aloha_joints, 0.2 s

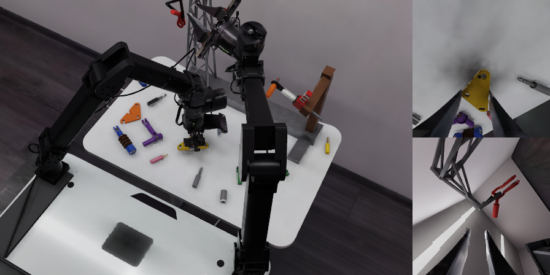R joints 31 103 85 32 -45 143, 389 62 467, 23 96 17, -64 28 -71, 26. L joints -42 130 91 -51 -1 14, 309 31 31, -3 2 -100, -82 -57 1, 48. Camera -399 -397 1233, 51 27 -82, 48 -88 0
[-0.726, 2.263, 1.585, -0.892, -0.025, 0.241, 0.55, 0.540, 1.799, 1.479, 0.555, -0.793, 2.488, 0.30]

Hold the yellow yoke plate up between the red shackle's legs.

[-0.725, 2.199, 1.622, -0.984, -0.006, 0.182, 0.06, 0.540, 1.799, 1.479, 0.555, -0.793, 2.488, 0.31]
